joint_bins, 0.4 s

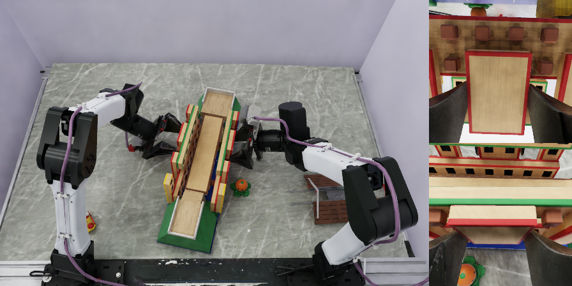R joints 17 90 43 10 -56 -31, 312 -73 132, 20 93 -32, 98 -21 1, 63. L joints -14 122 84 -55 57 -89, 344 63 111, -19 -82 -54, 97 -23 0, 64. Camera -189 9 974, 52 -4 -85, -2 -100 3

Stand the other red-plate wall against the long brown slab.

128 128 127 129 128 129 67 128 128 128 128 128 128 68
